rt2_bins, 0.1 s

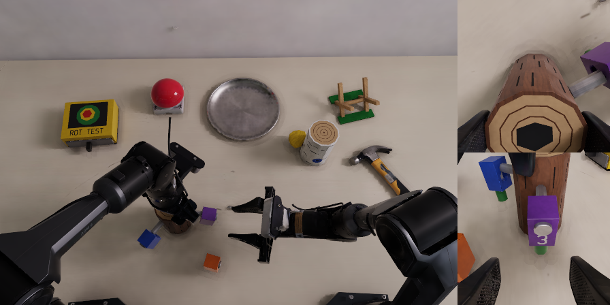R 204 -16 80, 13 91 -38, 99 -15 -1, 54. L 235 125 118, 0 0 -100, -64 -77 0, 70. Camera 1 1 876, 43 0 -90, -2 -100 0

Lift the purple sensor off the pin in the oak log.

0 128 133 127 128 128 128 117 127 128 128 128 128 128 127
